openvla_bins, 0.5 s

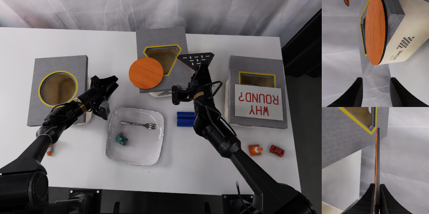R 129 -122 671, 5 -72 69, -4 -69 -72, 5. L -172 -89 728, 66 -59 46, -15 50 85, 32. Camera 859, -1 -29 -96

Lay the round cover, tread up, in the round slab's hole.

128 128 128 128 128 128 0 140 131 134 135 132 148 79
